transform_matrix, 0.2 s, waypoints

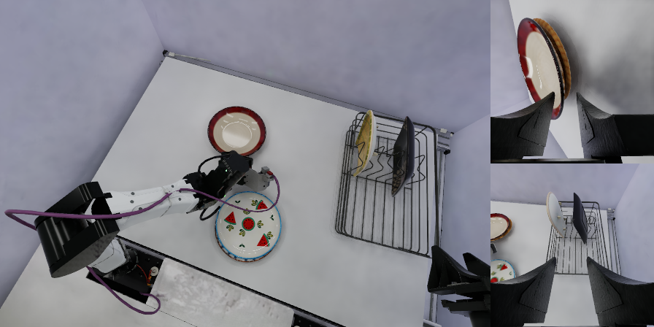R 263 -356 333, 96 11 -25, 11 -99 0, 48. L 404 111 49, 76 -14 -64, -66 -17 -74, 34. Camera 159 -21 748, 32 12 -94, 33 -94 -1
right matrix: 0.248 0.115 0.962 0.263 0.027 -0.993 0.112 -0.356 0.968 -0.002 -0.250 0.333; gripper: 0.048
left matrix: 0.009 -0.655 0.755 0.404 -0.975 -0.173 -0.138 0.111 0.222 -0.735 -0.641 0.049; gripper: 0.034

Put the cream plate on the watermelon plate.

right matrix: 0.250 0.118 0.961 0.263 0.033 -0.993 0.113 -0.356 0.968 0.004 -0.252 0.333
left matrix: -0.019 -0.642 0.767 0.410 -0.972 -0.169 -0.166 0.106 0.236 -0.748 -0.620 0.051
